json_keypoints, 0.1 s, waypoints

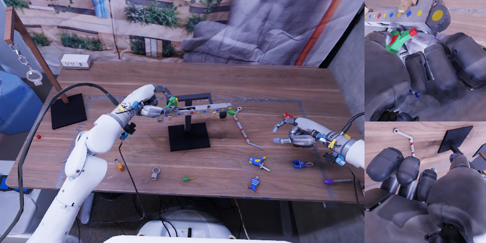R 484 -290 184, -3 75 -66, -95 17 24, 38, tips -52 -140 241, -48 -186 240, -19 -135 143, 4 -133 146, 21 -137 140. L 523 68 281, 14 -69 -71, 98 22 -2, 11, tips -75 156 213, -77 177 215, -35 141 113, -14 141 110, 7 145 107. Camera 30 10 881, 58 4 -81, 6 -100 0
{"right": {"points": [487.3, -380.1, 263.1, 511.3, -295.2, 176.7, 455.9, -285.2, 190.7], "thumb": [-51.9, -140.4, 240.6], "index": [-47.8, -185.9, 240.0], "middle": [-18.8, -135.2, 143.4], "ring": [4.3, -132.6, 146.2], "little": [21.2, -136.8, 139.7]}, "left": {"points": [505.6, 151.6, 365.5, 537.7, 71.8, 280.4, 507.5, 65.0, 281.1], "thumb": [-75.3, 156.3, 212.9], "index": [-76.9, 177.1, 214.9], "middle": [-35.0, 141.5, 113.4], "ring": [-13.6, 141.3, 109.5], "little": [7.1, 145.1, 107.2]}}

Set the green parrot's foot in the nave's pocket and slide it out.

{"right": {"points": [488.0, -379.5, 263.9, 512.8, -295.0, 177.0, 455.2, -284.8, 191.4], "thumb": [-51.4, -141.4, 240.3], "index": [-47.7, -185.5, 240.0]}, "left": {"points": [504.3, 153.2, 365.7, 532.2, 72.6, 280.6, 512.7, 68.1, 280.9], "thumb": [-75.3, 156.1, 212.9], "index": [-77.1, 177.6, 215.0], "little": [7.1, 145.2, 107.1]}}
